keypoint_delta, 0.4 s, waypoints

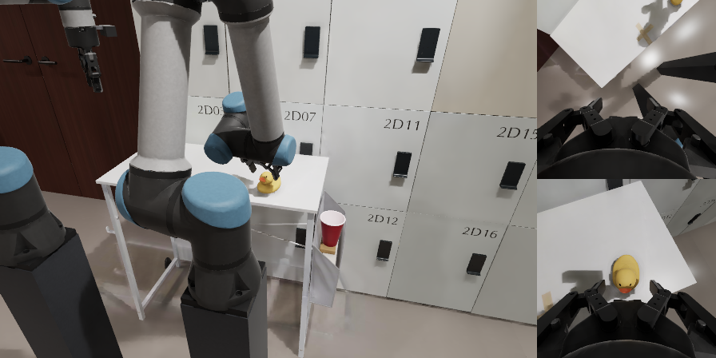R -15 504 945, 25 91 33, 81 -1 -59, 85. L -492 220 940, 0 100 -2, 57 -2 -82, 85. Camera 576, 0 48 87, 100 1 0

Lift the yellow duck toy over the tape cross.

R506527512541499474463499529
